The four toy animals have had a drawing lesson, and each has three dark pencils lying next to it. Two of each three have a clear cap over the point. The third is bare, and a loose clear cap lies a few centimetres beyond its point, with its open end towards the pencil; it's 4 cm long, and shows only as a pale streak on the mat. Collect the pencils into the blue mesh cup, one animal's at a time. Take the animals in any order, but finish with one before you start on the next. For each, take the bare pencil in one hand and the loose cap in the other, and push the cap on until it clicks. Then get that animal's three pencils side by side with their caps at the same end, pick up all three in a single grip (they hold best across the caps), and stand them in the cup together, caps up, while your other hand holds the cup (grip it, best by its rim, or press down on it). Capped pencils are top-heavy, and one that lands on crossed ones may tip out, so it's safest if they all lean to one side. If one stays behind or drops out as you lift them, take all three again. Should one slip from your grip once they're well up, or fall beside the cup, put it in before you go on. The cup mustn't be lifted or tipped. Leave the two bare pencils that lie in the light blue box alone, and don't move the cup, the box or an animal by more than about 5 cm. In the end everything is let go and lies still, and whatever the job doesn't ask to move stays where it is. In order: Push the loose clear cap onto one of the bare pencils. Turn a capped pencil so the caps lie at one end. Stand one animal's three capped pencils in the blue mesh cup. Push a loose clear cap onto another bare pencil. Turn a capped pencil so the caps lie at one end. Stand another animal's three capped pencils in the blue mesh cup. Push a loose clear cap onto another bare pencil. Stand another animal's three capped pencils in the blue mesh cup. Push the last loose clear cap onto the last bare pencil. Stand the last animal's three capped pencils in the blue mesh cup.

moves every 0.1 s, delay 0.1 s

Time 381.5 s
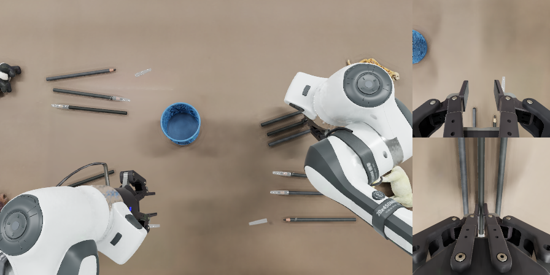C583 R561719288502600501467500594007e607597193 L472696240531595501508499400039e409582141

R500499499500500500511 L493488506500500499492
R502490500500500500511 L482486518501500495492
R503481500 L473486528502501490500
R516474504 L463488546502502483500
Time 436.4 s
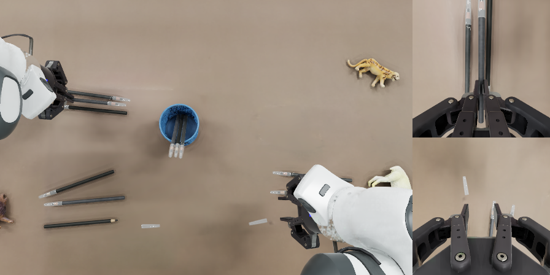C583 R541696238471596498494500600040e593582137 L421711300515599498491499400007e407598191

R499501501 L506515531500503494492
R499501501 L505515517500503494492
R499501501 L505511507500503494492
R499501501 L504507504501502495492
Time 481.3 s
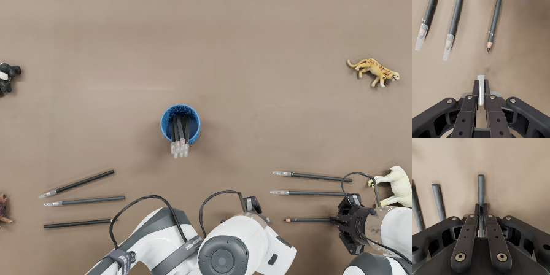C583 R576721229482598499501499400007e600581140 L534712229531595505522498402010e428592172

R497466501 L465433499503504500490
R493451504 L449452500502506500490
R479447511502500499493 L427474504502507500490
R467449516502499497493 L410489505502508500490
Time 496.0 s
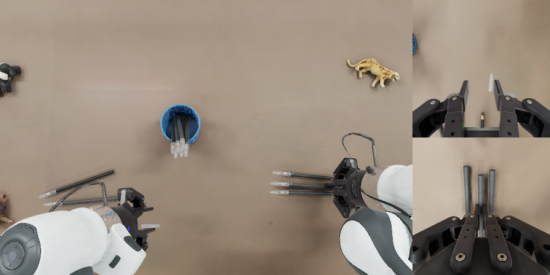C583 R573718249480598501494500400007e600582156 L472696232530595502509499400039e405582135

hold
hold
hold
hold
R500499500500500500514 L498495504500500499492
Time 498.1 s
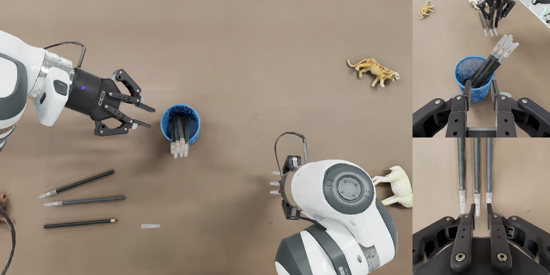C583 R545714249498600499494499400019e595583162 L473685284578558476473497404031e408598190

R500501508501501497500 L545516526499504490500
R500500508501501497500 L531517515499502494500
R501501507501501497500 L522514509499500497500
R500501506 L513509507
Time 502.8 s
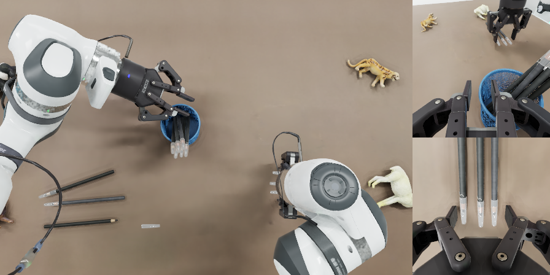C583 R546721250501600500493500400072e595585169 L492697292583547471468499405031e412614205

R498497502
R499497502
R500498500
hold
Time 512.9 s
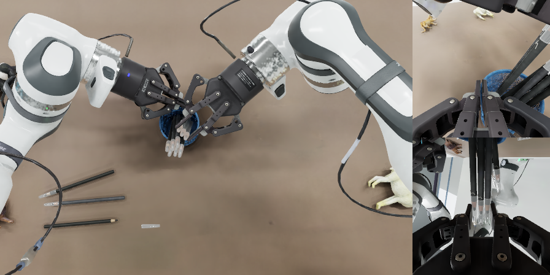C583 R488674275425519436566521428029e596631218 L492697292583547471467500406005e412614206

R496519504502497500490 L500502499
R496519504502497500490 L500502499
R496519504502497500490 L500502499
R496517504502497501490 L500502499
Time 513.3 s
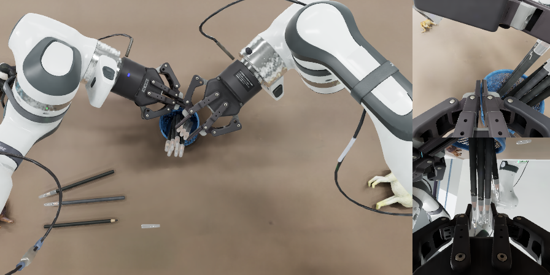C583 R488677275425519436567521428029e595633219 L492697292583547471467500406005e412614206

R497514503502497501490 L500502499
R497513503502497501490 L500502499
R497511502502497501490 L500502499
R497510502502497501490 L500502499
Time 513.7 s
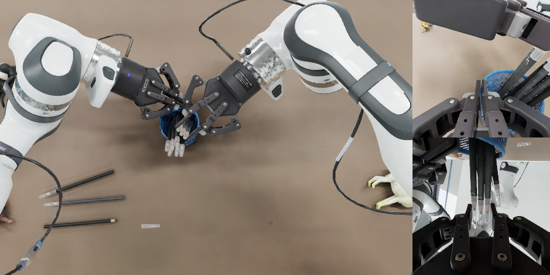C583 R488678276425519436566521428029e595634219 L492697292583547471467500406005e412614206

R497510502502497500490 L500502499
R497508503 L500502499
R499503505 L500502499
R500502506 L500502499
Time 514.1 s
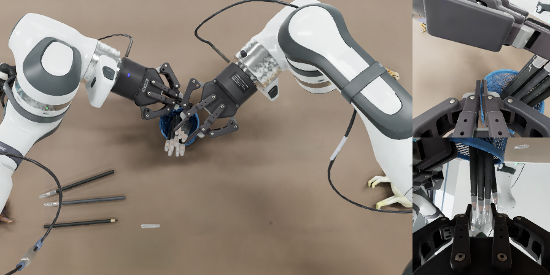C583 R487680274427519434569521430029e594636220 L492697292583547471467500406005e412614206

R501501504502501500521 L500502499
R501500500502502500521 L500502499
R501499498501502500521 L500502499
R501499497501501499515 L500502499
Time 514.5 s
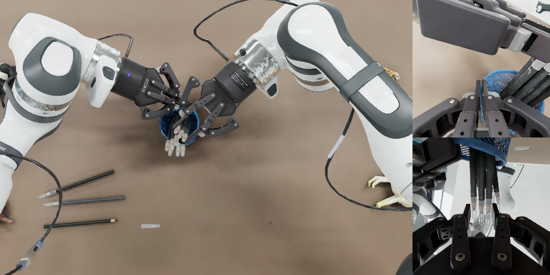C583 R487681275427519434569522431041e593638220 L492697292583547471467500406005e412614206

R501497496 L500502499
R501496496 L500502499
R501496497 L500502499
R501495497 L500502499
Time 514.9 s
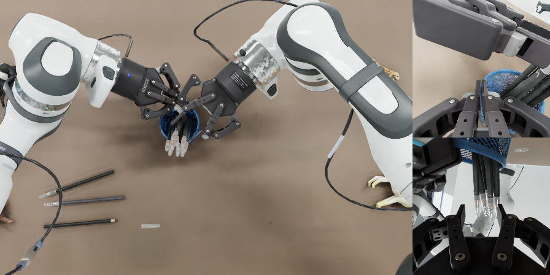C583 R487681275427519434569522431050e593638220 L492697292583547471467500406005e412614206

R501495497 L500502499
R501495497 L500502499
R501495497 L500502499
R502496497 L500502499
R502497498 L500502499
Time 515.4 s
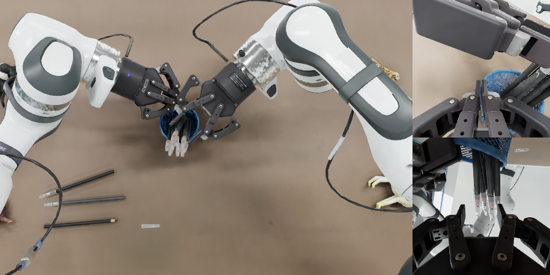C583 R487681275427520434569522431050e593636220 L492697292583547471467500406005e412614206

R502498499 L500502499
L500502499
L500502499
R498499501 L500502499
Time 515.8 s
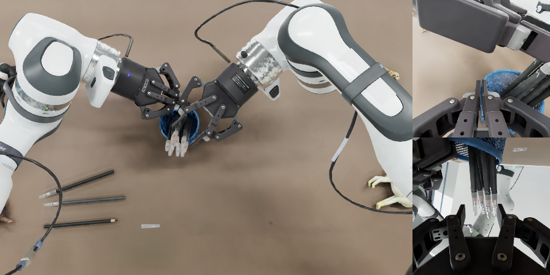C583 R488681274427521435569522431050e594635219 L492697292583547471467500406005e412614206

R498498501 L500502499
R498498502 L500502499
R498498502 L500502499
R499499502 L500502499
R499499502 L500502499
R499499502 L500502499
R499499502 L500502499
L500502499
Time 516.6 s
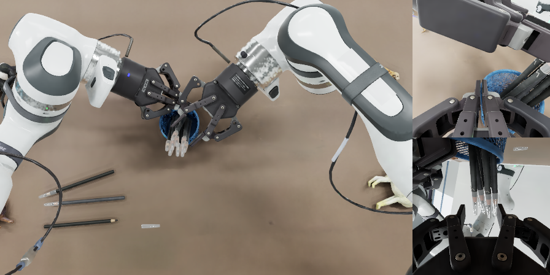C583 R488680274427521435569522431050e594635219 L492697292583547471467500406005e412614206

L500502499
L500502499
L500502499
L500502499
L500502500
R503498504 L500502500500499500527
R506495507 L500502499500499500527
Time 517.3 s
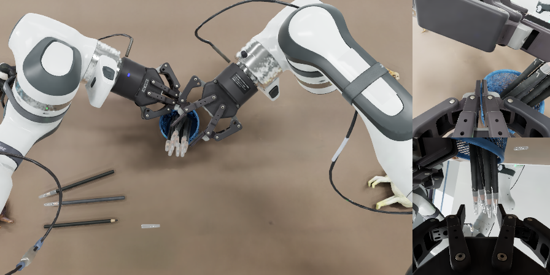C583 R487680274427520435568522430050e594635219 L492697292583547471467500406005e412614206

R510492510 L500502500500499500527
R514489511 L501499501500499499517
R522485513 L503489502
R527482515 L503483502
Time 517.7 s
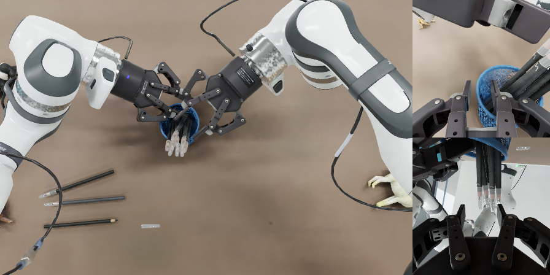C583 R490678278426520436567524430050e595636220 L491699291583547470467498406032e412614206

R533487506504498500500 L500472503
R536493495511497501500 L497462505
R536502478517495502500 L487458504497496502500
R536508462521493501500 L477458501491493506500
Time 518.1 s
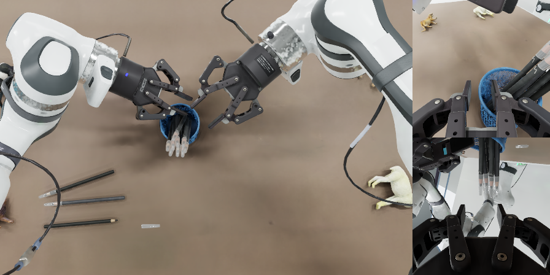C583 R498674282425519437565531431050e598635220 L491696293583547471467499405032e411613205

R537514449524493500500 L458469496479484515500
R538518442527493499500 L444480491468476522500
R540522434531492499500 L434489484461469527500
R543526429535490499500 L431492477458464529500
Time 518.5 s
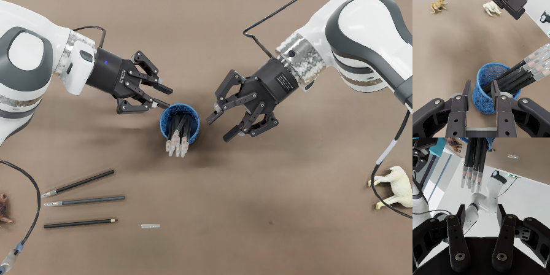C583 R505674276425525438565548441050e604623215 L481690295581553473481481404032e409610203

R542529427538489499500 L433493471458460529500
R542531427540488498500 L436492466459457529500
R537532430541486498500 L442493463461454528500
R533531433542484497500 L447494460463451528500
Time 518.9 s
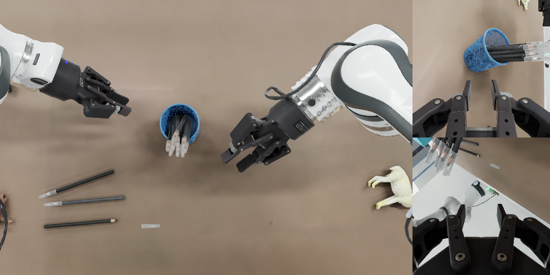C583 R512679260428539443563570468050e608604201 L459692291571566476527442423032e406602196

R525530439542482497500 L453495455465449527500
R518528444541482498500 L456496452467448527500
R510526451540481498500 L460496447470446525500
R504525456539480498500 L463495444472444524500
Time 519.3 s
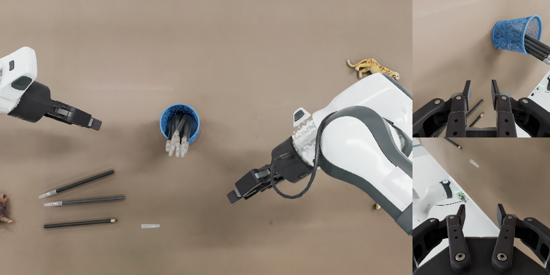C583 R515688242436560453561577516050e603589180 L440694280558579482577439482032e404592182

R496524462539478498500 L467495439475442523500
R489522467539477497500 L470495435477441521500
R479521472537476496500 L476495431480441519500
R473520476536475495500 L479495429483440518500
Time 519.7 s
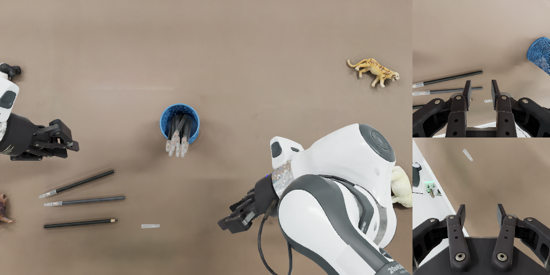C583 R511694233443573463553567552050e597584167 L429695268545588487585462537032e402586168

R465519482535473495500 L484496427486441517500
R462519487535471494500 L487496425489441516500
R460518493531472493500 L490497426492442514500
R456518497527473493500 L490498428494444513500
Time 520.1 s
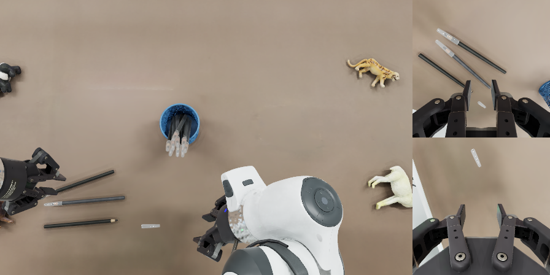C583 R496701226455587480534537587050e591584162 L422697248529595493546492588032e399582144

R454518502522476493500 L490503439497452511500
R449517505518478495500 L491508449498459509500
R451516508516480496500 L493523464500473506500
R454517510515482496500 L494536475501484503500
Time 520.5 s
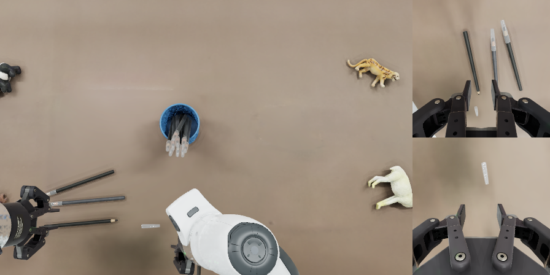C583 R483705224465593493511511599050e588587169 L421699231519598499503501600032e400583125

R467522510510488497500 L496541486501491501500
R477526508506494498500 L499540492501493500500
R488524508504497498500 L503532497500494499500
R495521509503499499500 L506525500499495498500
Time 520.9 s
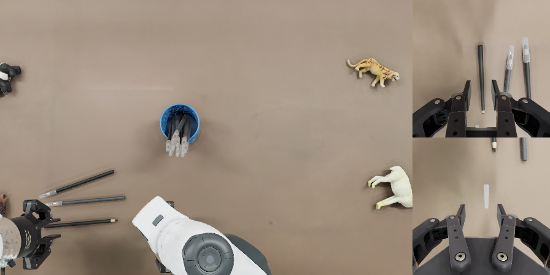C583 R473712224468595497498503600050e583592179 L417711226515599502495499600032e401583124

R497512508 L509515501499496497500
R499505508503500499500 L510508502499496497500
R499500507503500499500 L510503502500496496500
R499498506503500498500 L511500502500496496500
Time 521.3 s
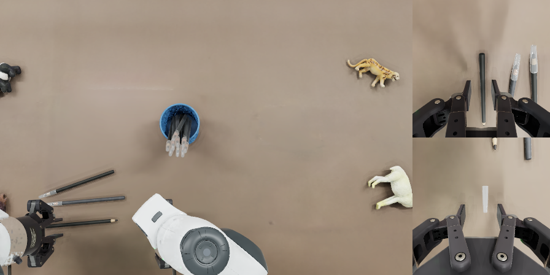C583 R472717224467594496498503600050e582595183 L417716226514599501494500600032e402582129

R500498506503500498500 L511499502500497496500
R500499505503500498500 L510499502500497496500
R501500504503500498500 L509500502500498497500
R501500503 L506500502
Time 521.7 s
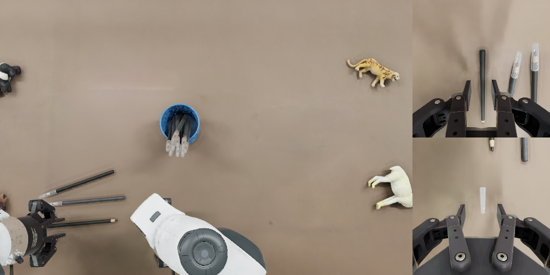C583 R471716225468595498498502600050e581595183 L418716226516599501493500600032e401582129

R501500501 L503500501
R501499501
R502499500
R502499500
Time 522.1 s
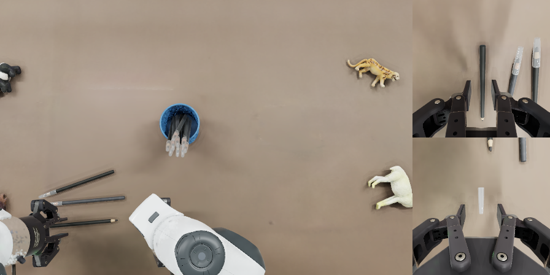C583 R471716226469595499498500600050e581595183 L420716226517598502492500600032e401582129

R502499500
hold
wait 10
R500501500500500500490 L500502500
R498502500500500500490 L500503500
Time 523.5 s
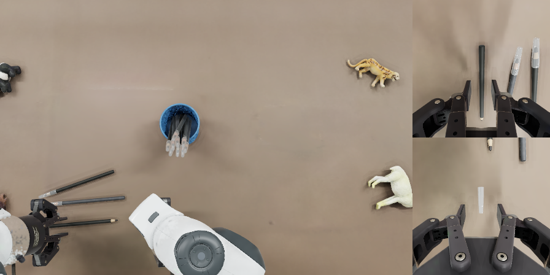C583 R471716226469595499498500600050e581595182 L419716226518598502492500600032e401582129

R496505500500500500490 L500505500
R494507499 L500507500
R493507499 L500506500
R490509498 L500507500
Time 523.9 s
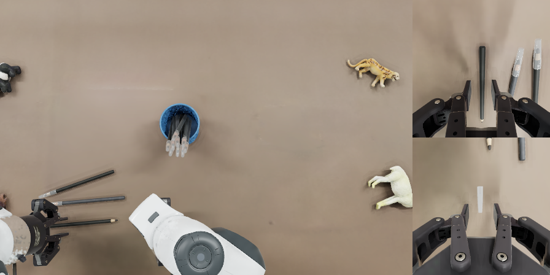C583 R472716226470595500498499600039e581595182 L419717226518598501492500600032e401582131

R488510499 L500507500
R488510499 L500506500
R488511499 L500506500
R488513499 L500505500
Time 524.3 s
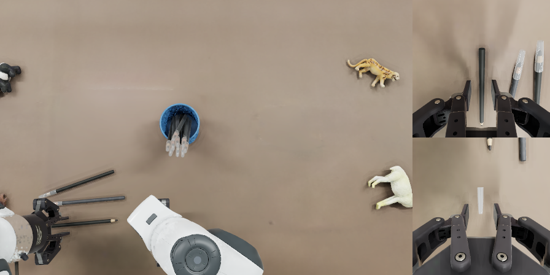C583 R471717226470595501498499600039e580595182 L419718226517599501491501600032e401582133

R489514499 L500505499
R489514499 L500505499
R489514500498500502500 L500505499
R489513500498500502500 L500506499
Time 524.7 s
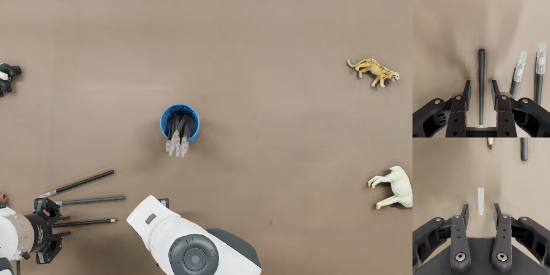C583 R471718226471596501498499600039e579595183 L419719226517599501491501600032e401582134

R489512500498500503500 L499505499
R489510499498499503500 L499504499
R489509499499499503500 L499502499
R489508500499499503500 L500501499
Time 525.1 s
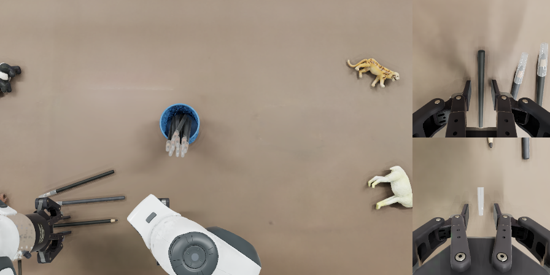C583 R471719226471596500498499600039e579596183 L419720227517599501491501600032e401582135

R489508500499499503500 L500501499
R490508500
R493506500 L499501498
R496504500 L499501498
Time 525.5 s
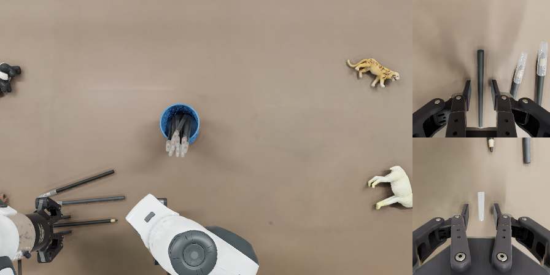C583 R469721226469595499498500600039e578597185 L420720227518598501491500600032e401582135

L499501497
L499501497
R502501499 L500501498
R502501499
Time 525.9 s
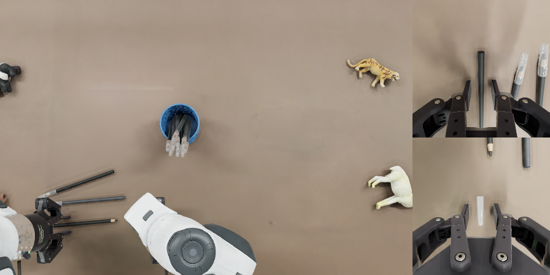C583 R468721226468595499498500600039e578598186 L419721227518598501492500600032e401582135

R502501499
R502501499
R502501499
R502501499
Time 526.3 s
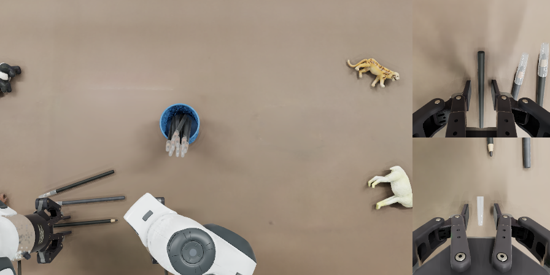C583 R468721226468595499497500600039e578598186 L419721227518598501492500600032e401582135

R502501499500500499460 L500499499500500500468
R502501499500500499460 L500499499500500500468
R502501499500500499461 L500499499500500500468
R505499499500501499476 L500500498500500500483
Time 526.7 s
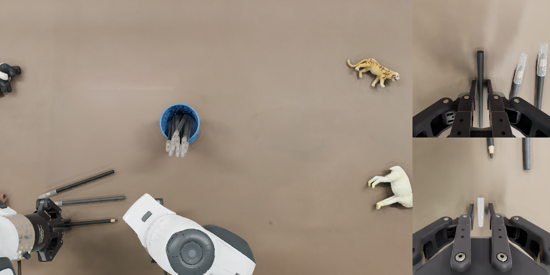C583 R467721226468595499497500600017e578598186 L419721227518598502492500600012e401582135

R506497499499501499490 L500500498500500500492
R506496499499501499490 L500500498500500500492
R506496499499501499490 L500500498500500500492
R506496499 L500500498
R506496499 L500500498
R506496499 L500500498
R506496499 L500500498
R506487499 L500493498
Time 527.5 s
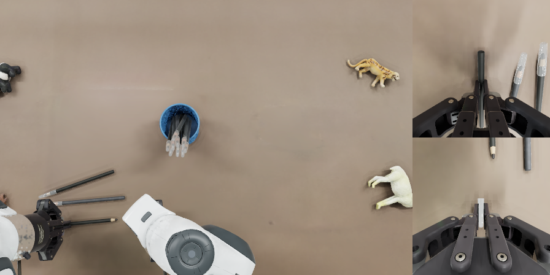C583 R467721226468595499497500600010e578598186 L419721227518598502492500600007e401582135

R505478499 L500485498
R509460500 L505468498
R513446501 L509451500
R532446505501499501490 L525444504
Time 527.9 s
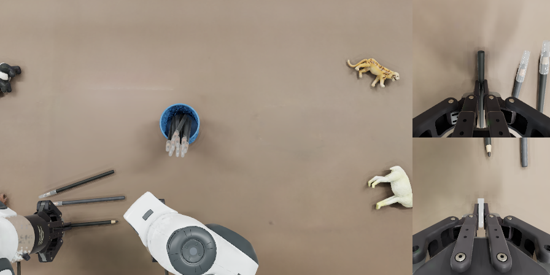C583 R469718226469595498498502600010e579597185 L420720226518598501492501600007e401582134

R551454508 L537445507
R572468512503498500490 L555456509501498503492
R587479514504498499490 L569467510500498503492
R591484515504498499490 L578475512
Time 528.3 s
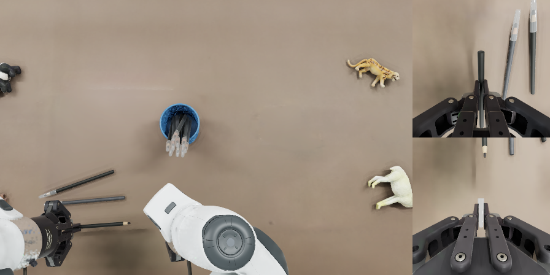C583 R482703229467594494495504600010e588588172 L432706227519598502493499600007e402583124

R589485515505499498490 L582479513
R575484512505499498490 L576484514498498500492
R561483510505499498490 L570489515497498500492
R533484506505500499490 L559494515496498500492
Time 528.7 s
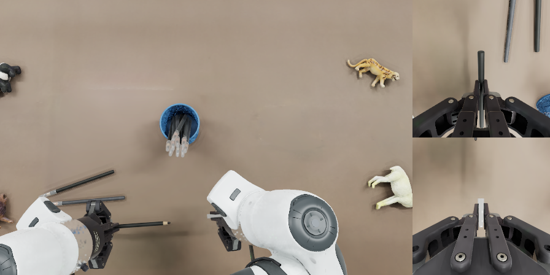C583 R508701234467594494492504600010e591583156 L455699228518598504494497600007e404583125

R511486504504500500490 L552497515496497500492
R493489501503500501490 L540499514497497500492
R484491499 L531500513497497500492
R485492500 L520499512498497501492
